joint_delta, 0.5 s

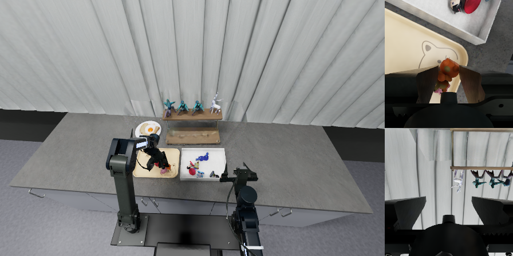R joints 1 4 3 -3 -1 0, 244 -236 276, 100 3 -6, -3 100 -1, 84. L joints -7 116 69 -43 25 -120, 331 134 93, -9 -43 -90, -89 -37 26, 30. Camera -107 -34 987, 63 2 -77, 2 -100 0

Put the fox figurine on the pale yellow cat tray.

L608528512444508641470
